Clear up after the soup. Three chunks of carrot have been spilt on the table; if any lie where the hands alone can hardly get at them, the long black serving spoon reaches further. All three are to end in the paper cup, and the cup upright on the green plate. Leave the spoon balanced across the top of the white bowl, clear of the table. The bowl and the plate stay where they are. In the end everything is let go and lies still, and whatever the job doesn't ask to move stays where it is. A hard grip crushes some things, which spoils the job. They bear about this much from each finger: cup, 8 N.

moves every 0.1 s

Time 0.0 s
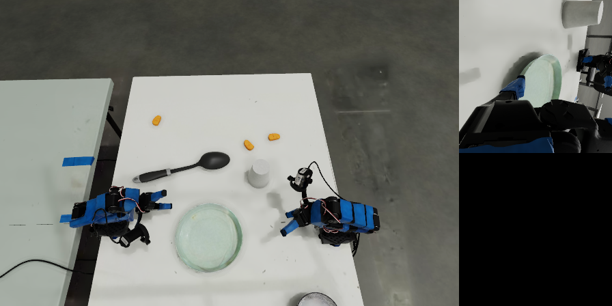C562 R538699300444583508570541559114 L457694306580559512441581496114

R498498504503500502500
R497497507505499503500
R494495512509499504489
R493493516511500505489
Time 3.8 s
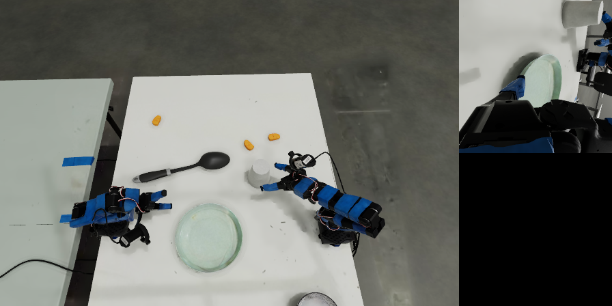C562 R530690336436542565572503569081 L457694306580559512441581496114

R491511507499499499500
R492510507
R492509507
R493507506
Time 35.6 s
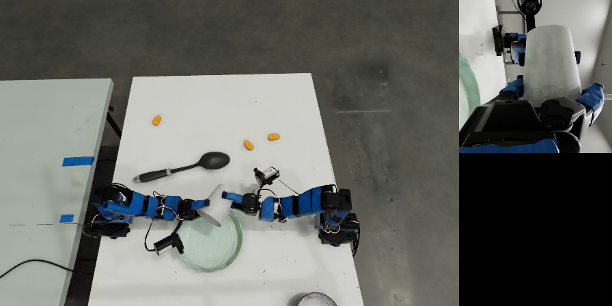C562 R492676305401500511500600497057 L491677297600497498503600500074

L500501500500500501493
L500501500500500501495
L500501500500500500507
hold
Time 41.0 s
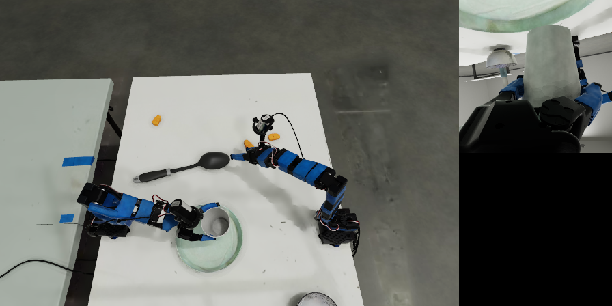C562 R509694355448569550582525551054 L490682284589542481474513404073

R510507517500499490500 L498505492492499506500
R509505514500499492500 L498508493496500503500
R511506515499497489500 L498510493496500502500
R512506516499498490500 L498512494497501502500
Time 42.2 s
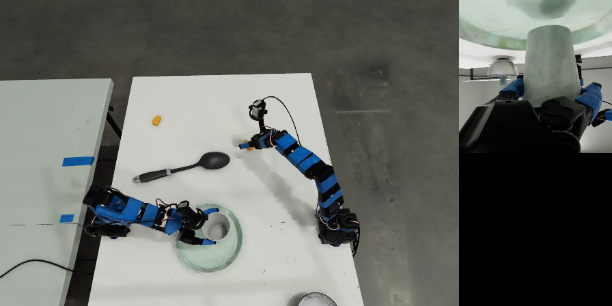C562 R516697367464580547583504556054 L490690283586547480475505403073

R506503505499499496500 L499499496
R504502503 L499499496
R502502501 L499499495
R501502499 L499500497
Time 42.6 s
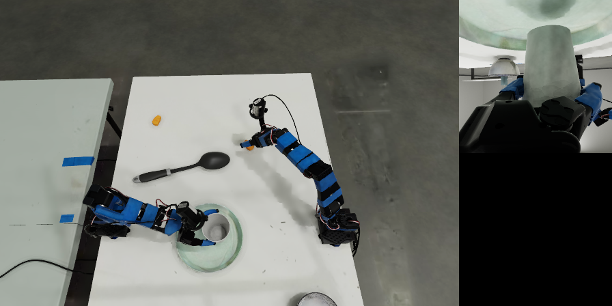C562 R517697368465581547583503556054 L490690283586547480475504403073

R501502500 L500500498
hold
hold
hold
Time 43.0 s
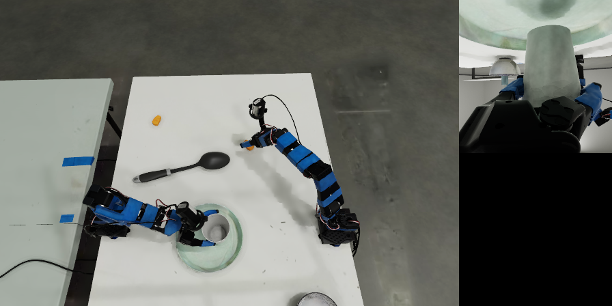C562 R517698368466581547582502557054 L490690282586546479475504403073

hold
L500503499
L500506498499500500500
L499509499
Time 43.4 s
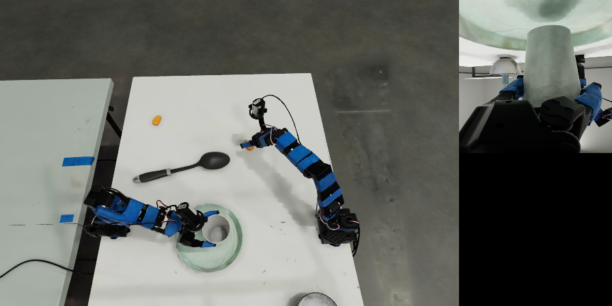C562 R517698368466582546582502557054 L490691282587545478474503403073

L499511501
L500509501500499501500
L500508501
L500507501
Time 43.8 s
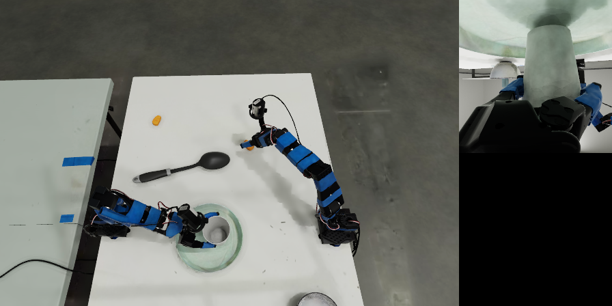C562 R517698368466582546582502557054 L490694282586546478475502403073

L500506502500499501500
L499506502
L500506501
L500505501500500501514
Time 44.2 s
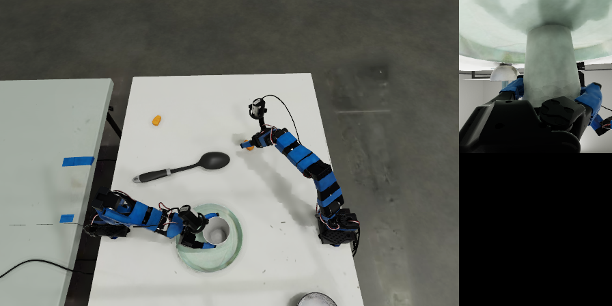C562 R517698368466582546582502557054 L490696282586546479475502403074

L500502502500499501514
L500501501500500501511
hold
hold
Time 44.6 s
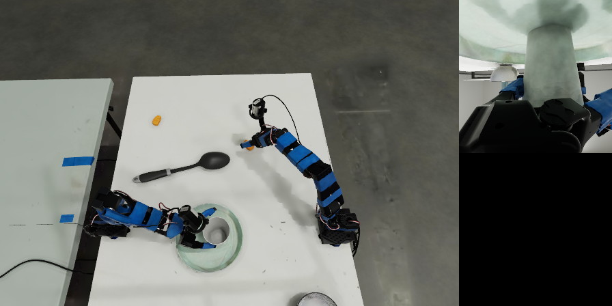C562 R517698368466582546582502557054 L490697282586546479475502403087

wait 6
R499507502 L495495499499501499500
R498514504501500500500 L491490496499502498500
R497519505 L487487497
R496520505501501501500 L483487498499502500500
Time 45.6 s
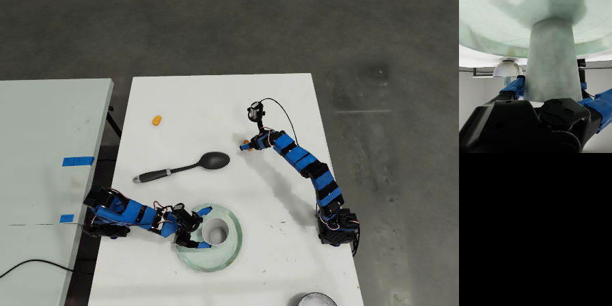C562 R516704369466582546582502557054 L486693281586545477474501404087

R496520504 L481483501
R498519503 L481479501500502499500
R496515500500500501500 L487479512501498499500
R494513497500499501500 L492481522502493500500
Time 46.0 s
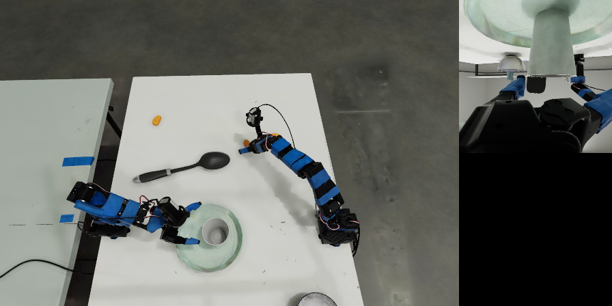C562 R516712370467583546582502557054 L479685284586546478475501403087

R492507495501498501500 L499487530502489501493
R490503494501497501500 L503492533502487501493
R493501496500498501460 L504497534502486502493
R495501497500499500460 L503500534502486503500
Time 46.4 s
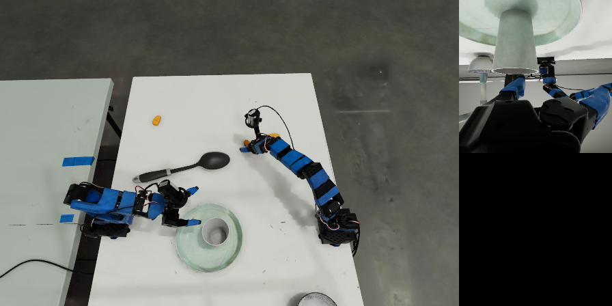C562 R514712370465581547581502558032 L479684297587550495493502400079

R498502498500499500460 L502502534503487504495
R499503498499500500478 L502502534502487503500
R499502497499500500478 L501502534502487503500
R499503497499500500478 L499502534502487504500
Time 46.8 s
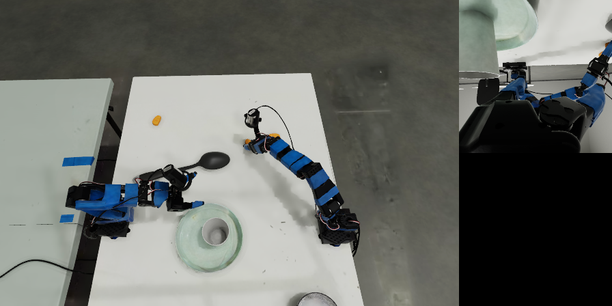C562 R514711370464581547581502558023 L479684309584553510509505401075

R499495498 L498502533501487503500
R499490498 L498502531501488503500
R499490499 L498501521501492502500
R498485500 L498500517501494501494
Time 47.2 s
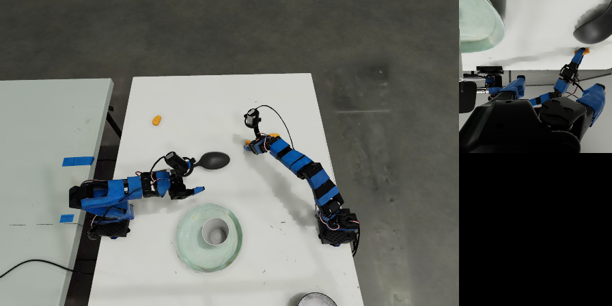C562 R515711369466583544581502558023 L478685322579556524525506403075

R498481501 L497502516501494502494
R497479503503500502490 L497501515501495502500
R497483502502500502490 L498500511501496501500
R498487501 L498501510500496501500
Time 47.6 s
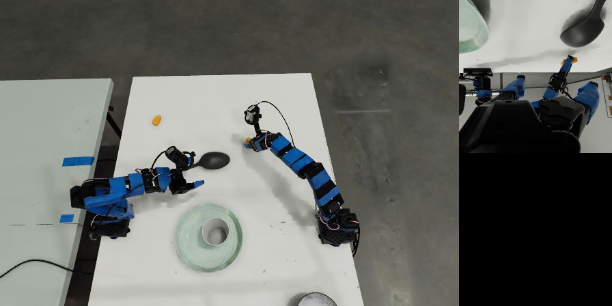C562 R514707369466583544581502558023 L477686326576558529531507405070

R497488501 L498500510500497501500
R497489501 L498499510501497501500
R498489501 L498500509501497501500
R498489501 L498501509500497501500
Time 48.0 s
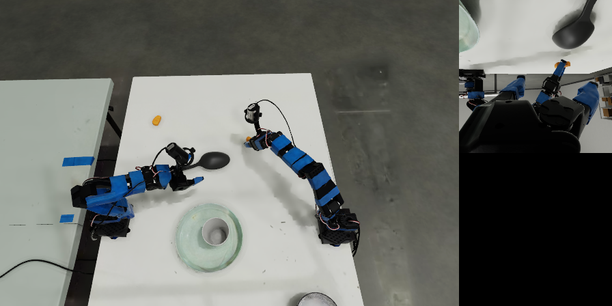C562 R514705369466583544581502558023 L477686329574558532535507407070

R498489501 L498501508500497501500
R498492501 L499500505
R498493501 L499499503
R498494501 L499500502
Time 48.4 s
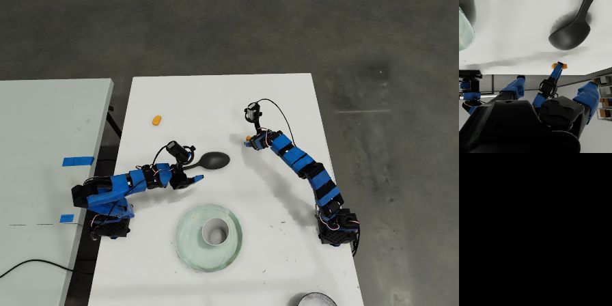C562 R514704369466583544581502558023 L476686331574559533537507407070

R498493501 L499500502
R498493501 L499500502
R499495501 L499500502
R499498500
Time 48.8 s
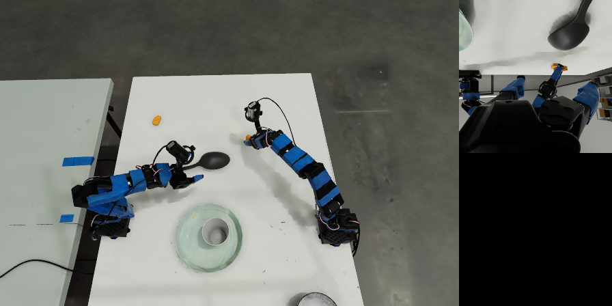C562 R514703369465582545581502558023 L476686331573559534537507407070

hold
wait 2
R496501496500498499490 L499500504500498500500
R493501491500495499490 L499500509500496500500
R487498484500493499490 L498502516499494501500
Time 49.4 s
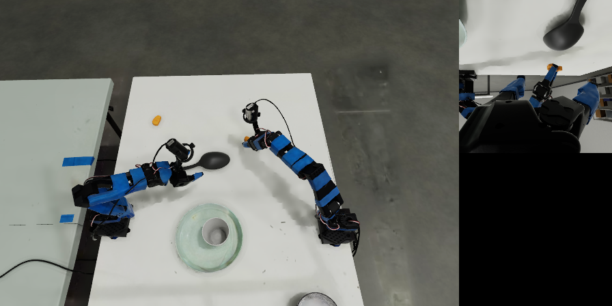C562 R513702367464582544580502560023 L476686333572559536539507408070

R483494481501491500490 L497504521499492502500
R480491477501490500490 L495504527500490503495
R480491475501489500490 L493505530500489503495
R482491473500489499490 L491505531499489503494
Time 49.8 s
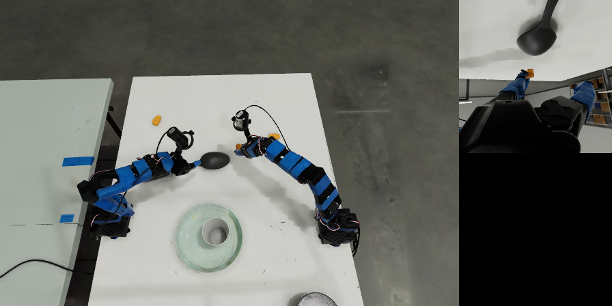C562 R504699357458582539571502571023 L473688345564562546553508415065

R483492472500489499490 L489506531499489503500
R484491472500489499490 L487505532499489503495
R485492471500489499490 L486506531499489503500
R486492470500488499490 L485505530499489502500
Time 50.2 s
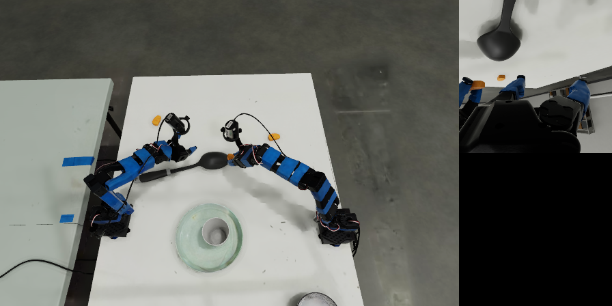C562 R498695346454582533561502579023 L468690357554565554564509424061

R488493469500488498490 L484505529499490503500
R489492469500488498490 L482504528499490503495
R490492470500489498490 L481505527498490503495
R491492469500488499490 L480505527498490502495
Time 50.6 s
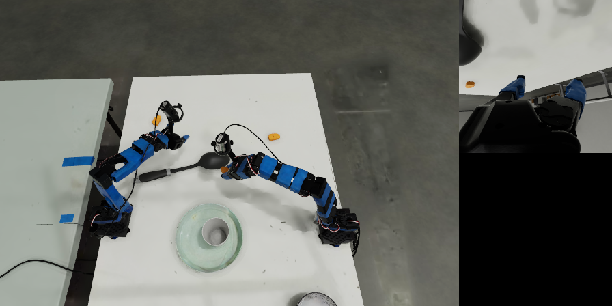C562 R493692332451584524546502589023 L458692370541568560576511436056

R492491468501488499490 L479505526499490502500
R494491468500488499490 L478505524498490502500
R495491468501488499490 L477505523498490502500
R496491468501488499490 L476505523499491502500
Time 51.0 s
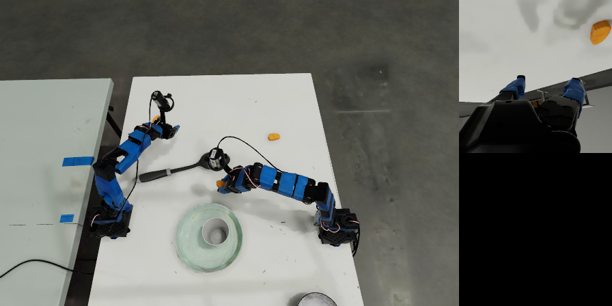C562 R491687318448584516532502595023 L448694381530571564584512447054

R497490468501488499490 L474506522498491502500
R499490468501488499490 L473505520498490502500
R500491468501488499490 L473504519498491502500
R501490468501487499490 L475504517498491501500
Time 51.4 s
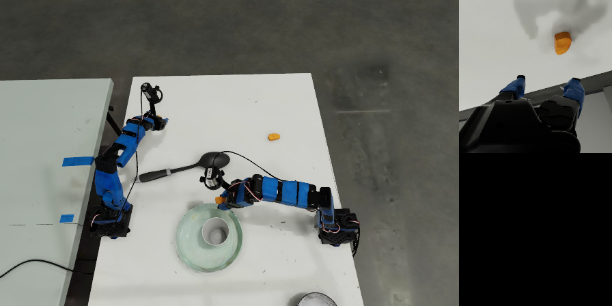C562 R491685307448585508519501598023 L438696388520573565589513457054

R502491468501487499490 L476504515498492501500
R502492468501488500490 L481503512499494501500
R502494467501487499490 L484503509499495501500
R498502473501489499490 L492503504
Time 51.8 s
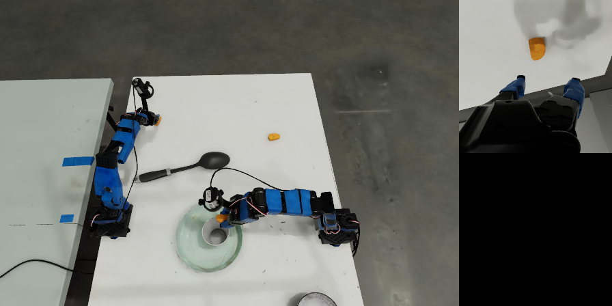C562 R492681292449586499500501600023 L428698393513575565593513466054

R493508478501491500490 L498501501
R491518488501495499490
R488519495
R493513500
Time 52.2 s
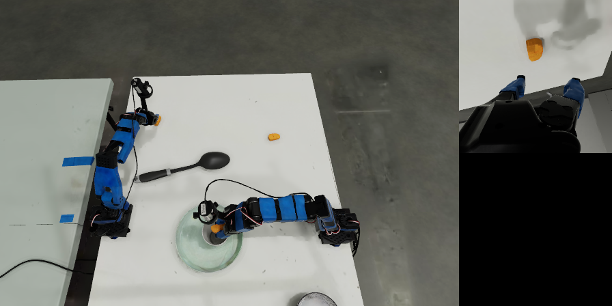C562 R489686287449586496495501600023 L428698393512575565593513467054

R495513500
R494513500501499499490
R496514500
R498508500
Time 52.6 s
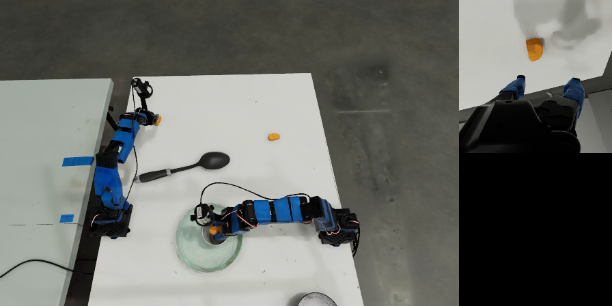C562 R487690287450586496495501600023 L428698393512575565593513467054

R497506500
R497508500
R497510500
R497506500
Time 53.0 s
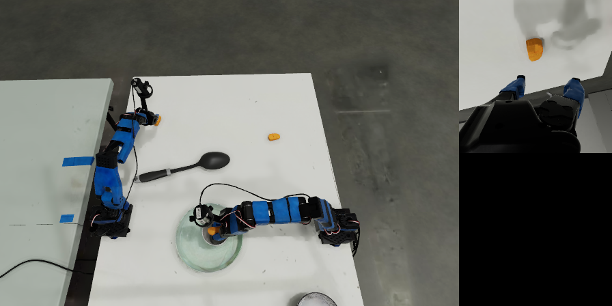C562 R486691287449586496495501600023 L428698393512575565593513467054

R498508500
R497509500
R498507500501499500514
R499504500501499500506
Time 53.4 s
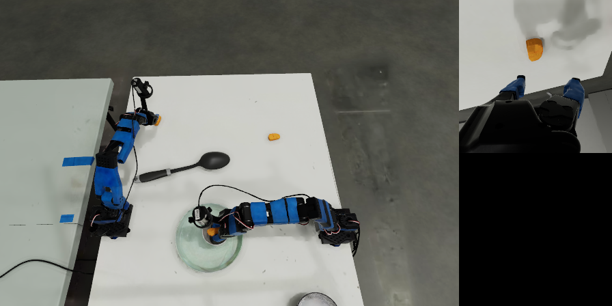C562 R486694287450586496495501600027 L428698393512575565593513467054

hold
hold
hold
hold
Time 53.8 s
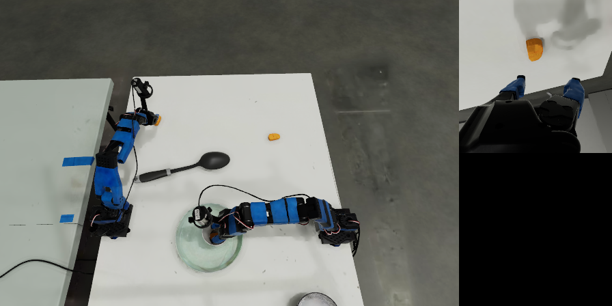C562 R485694287449586496494501600029 L428698393512575565593513467054

hold
hold
hold
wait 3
R503497501 L501504501
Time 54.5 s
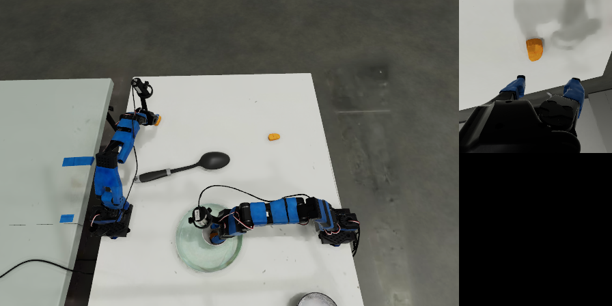C562 R486694287450586496493500600029 L428698393512576564593513467054

R504492501500499501500 L501509502501500499500
R505483501 L501516505
R506477501499501502500 L501521507
R511474501 L501523506
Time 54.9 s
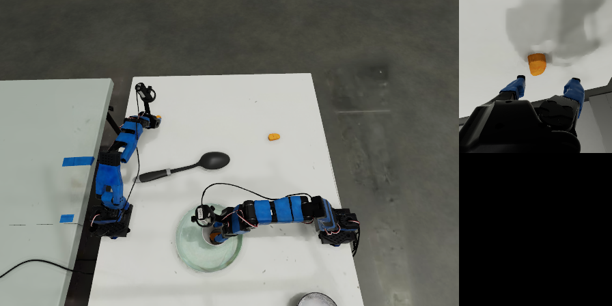C562 R488690287449586496493500600029 L428705394512576563593513467054

R514472501 L501520506501500500500
R516476512499506500500 L499517504
R517483523499510499500 L497513503
R518491529499513499507 L495507503501498500500
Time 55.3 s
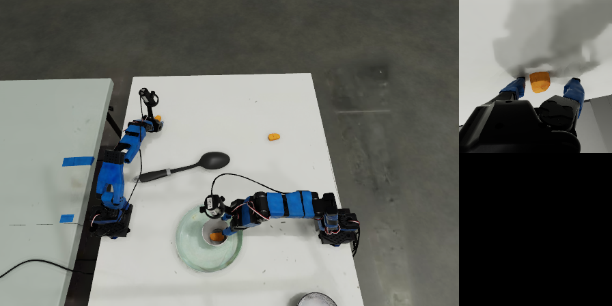C562 R493681290449586498496500600029 L429712395512576564593514466054

R517496532498515500507 L492503503
R517500531498515500508 L492501503501497500460
R516500530499515501505 L495501501500498500460
R516501530499516502506 L497501501500499500460
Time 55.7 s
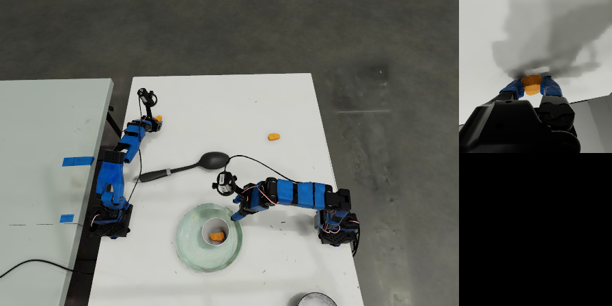C562 R501682303452587507517501599039 L427713396511576564594514468024

R515501530499516502500 L497501501500499500476
R516502531499517501505 L498501501500499500477
R515503531499517501500 L497501500500499500477
R515504530499517501505 L498492501
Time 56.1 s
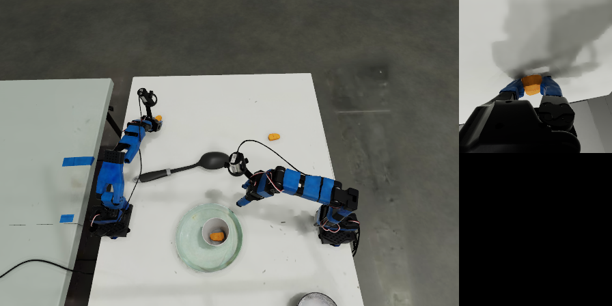C562 R507685316454588515537503593044 L427713396511576565594514468024

R514504527499516501500 L499485502501499500490
R510502518499511501500 L500487502
R507501516499509501500 L500483502
R507501516499509501500 L500481501
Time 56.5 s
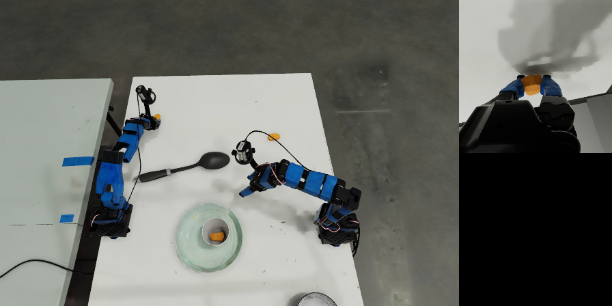C562 R510686322457588520547503588047 L427710396511577563594513468024

R507502514499509501500 L501481502503500499490
R506502510499507501500 L501486502
R505501509499506500500 L501490501
R505501509499506500500 L500493500
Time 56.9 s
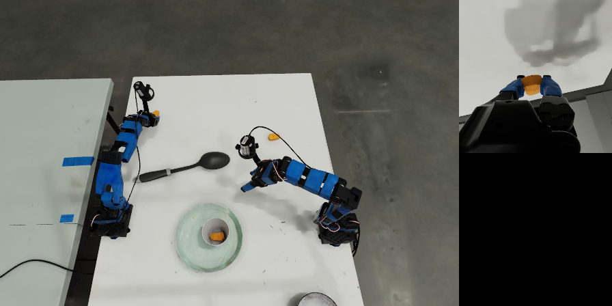C562 R512687327458588523555504584047 L427705396511575565594514468024

R505501509500506501500 L501491501
R504501508500506501500 L501490501
R505501508499506500500 L501490501
R504500508499505500500 L501491501
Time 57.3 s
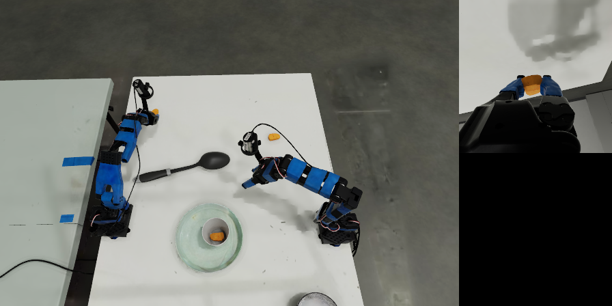C562 R513688329459588525558504581047 L427703396511575565594514468024

R503500505500504501500 L500493501
R502500503 L501495501
R501499502 L501496501
R501498503 L501496501
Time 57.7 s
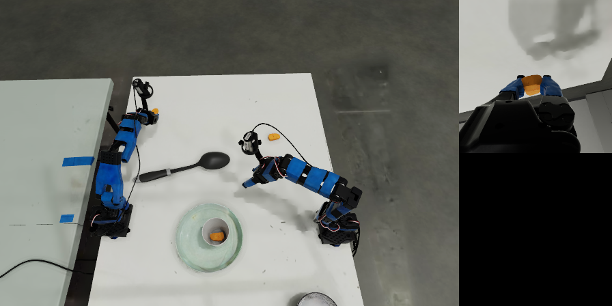C562 R514688330460588525559504581047 L427702397511575565594514468024

R501498502 L501497501
R501498502 L500497500
R501499502 L501498500
hold
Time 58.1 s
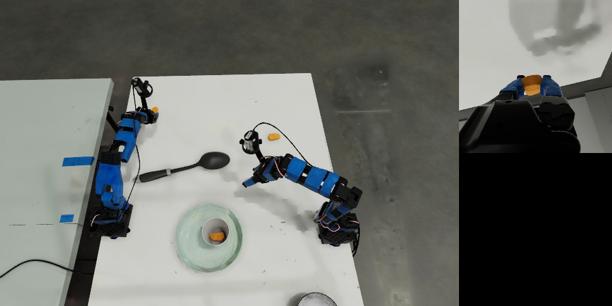C562 R514688330460588525561505579047 L427701397511574566594514469024

hold
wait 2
R501503506500502500500 L505499496500501500490
R502506511501504501500 L510496492501502499490
R504507517501506500500 L515494486501504499490
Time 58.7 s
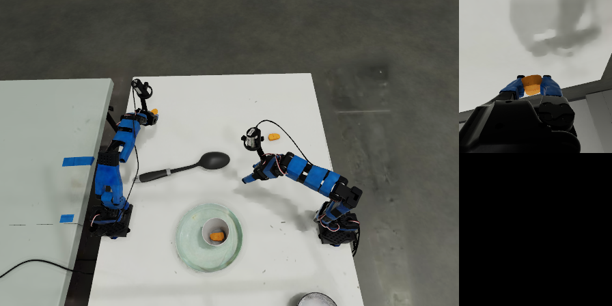C562 R514689333459587528564505577047 L427701394512575565594514468024

R506509520499508499500 L521493482500506499490
R508510525499510499508 L524494478499508499490
R509509528499512500508 L524493475499508499490
R511509529498514500509 L524492473499508499490
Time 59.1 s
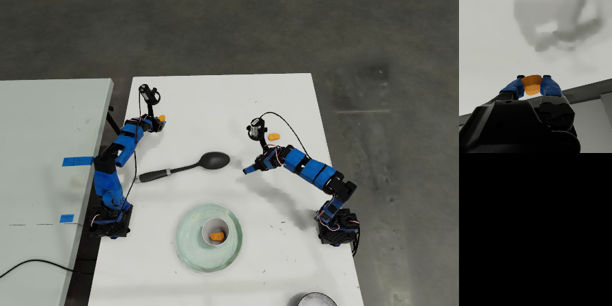C562 R517692342464587532573506568053 L435699386518576562591512459024

R513509529498513499505 L523492473500509499490
R515510530498513499507 L522493472499509499490
R517511528498513499505 L520493471498509499490
R519511527498513499507 L519493471499510500490
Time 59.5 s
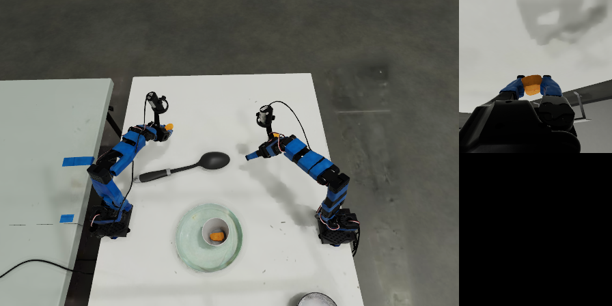C562 R523695357470588538586507551062 L445695374527577558584510447024

R519510526498513500500 L519493470498510500490
R521511525497513499505 L518493469498510500490
R522511524497512499500 L517493468498511500490
R523511523497512500500 L516493468498511500490
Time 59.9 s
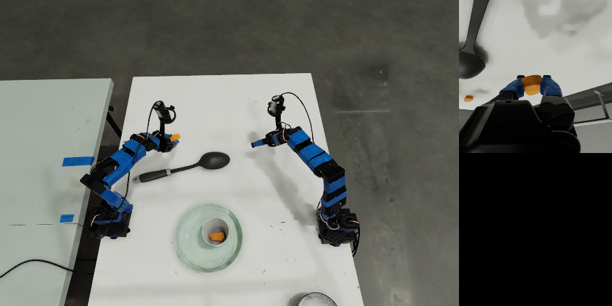C562 R530698367476588542593508536067 L451693363533579552577509436024

R524510522498512500500 L515493468498511500490
R523510519498511500500 L514493468498512500490
R521509516497510500500 L514493467498512500490
R517508511497508499500 L514492467498512500490
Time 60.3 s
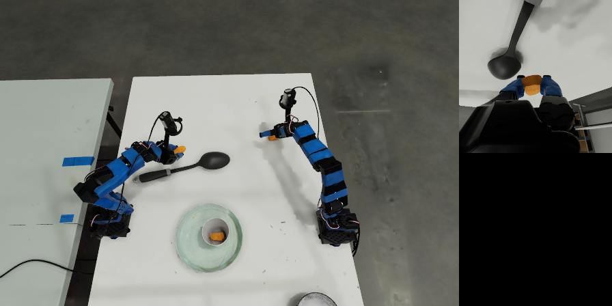C562 R539700376482588544597509521067 L457690350541580543566507425024

R514507508498505499500 L513493467497513501490
R508505503498503499500 L513492467498513501490
R503503500 L513491468498514501490
R500503498 L513492468498514501490
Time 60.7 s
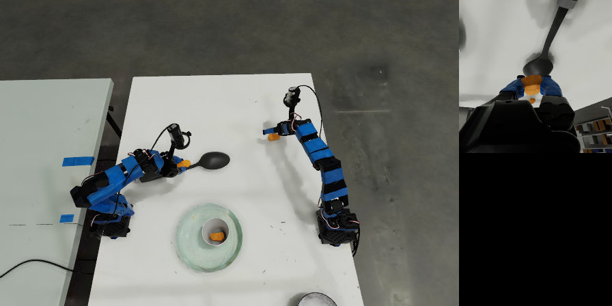C562 R542701379484588544598509516067 L462687337545584531550505414024

R500503498 L513491467498514501490
R500503498 L513492466498515502490
R500503498 L513494467498515502490
R500503498 L513495468498515503490
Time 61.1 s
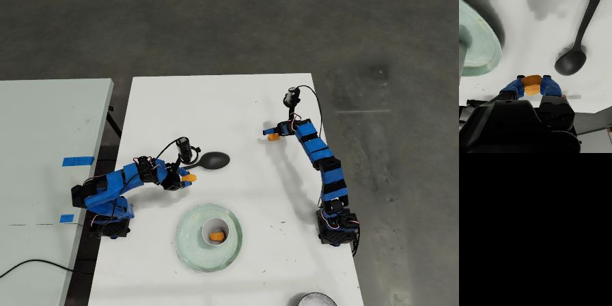C562 R542702378485589544598509515067 L469684322549586518529504404024

L513494467498515503490
L514494467498514502490
L515495467498514502490
L515496467499514503490
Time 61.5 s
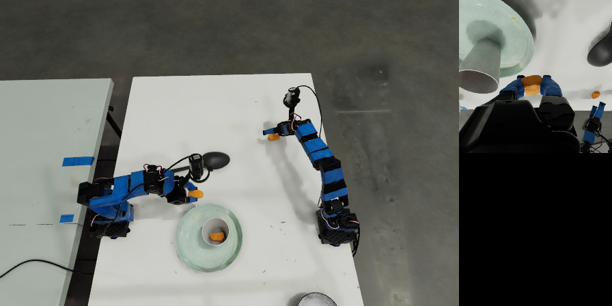C562 R542702378485589544598509515067 L475681309548588506509502400024

L515496468499513503490
L515496467499512503490
L514497467499512502490
L513500467500512502490
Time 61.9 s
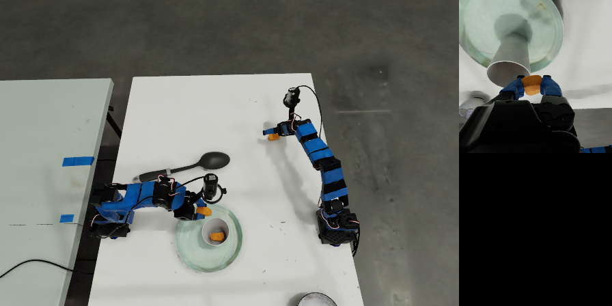C562 R542702378485589544598509515067 L481680298545589498494501400024

L512502467500511503490
L512508472500509504490
L513513478500506504490
L511519486500503503490
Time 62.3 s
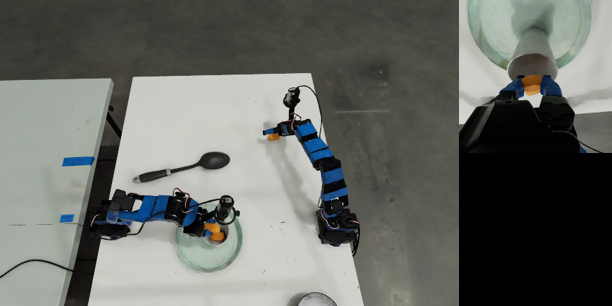C562 R542702378485589544598509515067 L486683288539592493482501402024

L510519492500502502490
L506512496
L504510496
L504511496
